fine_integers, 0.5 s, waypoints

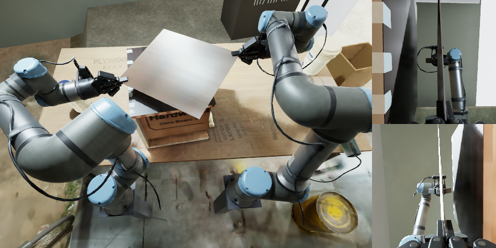R 470 -253 439, -11 99 -5, 0 -5 -100, 3. L 376 195 416, 22 -98 4, 1 5 100, 3. Camera -162 -15 1014, 48 -3 -88, -6 -100 0
46972,-25332,43945,-16194,-787,887,347,37616,19540,41584,15179,1789,1621,344

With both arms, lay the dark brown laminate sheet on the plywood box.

48483,-23278,41926,-16092,-1005,1241,47,37308,21249,39899,15158,2117,1902,25
